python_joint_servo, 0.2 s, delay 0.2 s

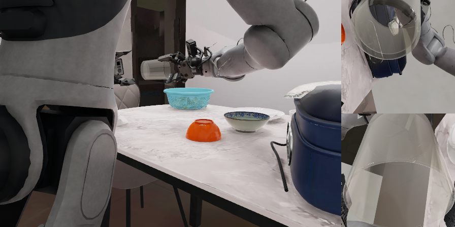R joints -59 -51 52 -85 24 -33 61, 373 -40 209, -3 100 -7, 52 -5 -85, 79. L joints 74 -48 -57 -92 -36 -25 -51, 360 72 217, 20 -98 4, -18 0 98, 100. Camera -469 -392 222, 92 35 -18, 36 -93 0
right.servo_j([-1.034, -0.895, 0.907, -1.480, 0.416, -0.568, 1.071])
right.gripper.move(0.079)
left.servo_j([1.296, -0.844, -0.987, -1.601, -0.620, -0.443, -0.881])
left.gripper.move(0.100)

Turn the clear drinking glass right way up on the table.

right.servo_j([-0.747, -0.901, 0.830, -1.330, 0.248, -0.508, 1.307])
right.gripper.move(0.051)
left.servo_j([1.280, -0.843, -0.975, -1.612, -0.568, -0.429, -0.880])
left.gripper.move(0.094)
